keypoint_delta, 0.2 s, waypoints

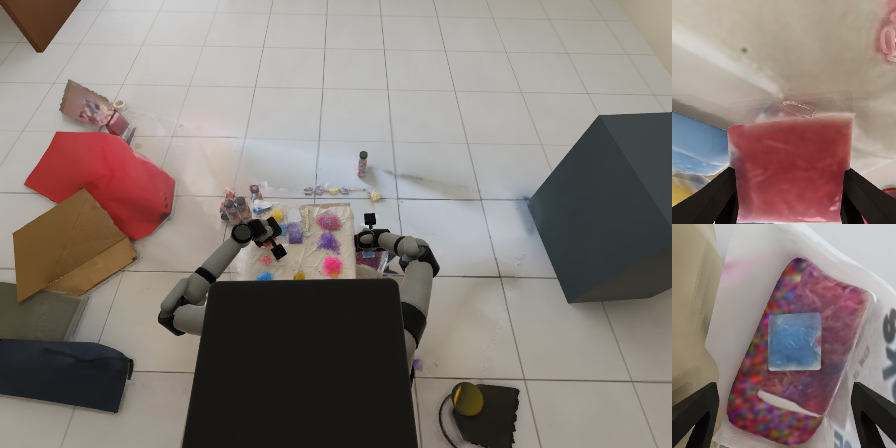R 143 1254 670, -1 92 40, 100 -1 5, 72. L -246 1164 655, -13 94 32, -81 8 -58, 50. Camera 1420, 1 85 52, 100 -1 0

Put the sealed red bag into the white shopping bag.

R501426493496503492502493517 L499448501524504511509499495
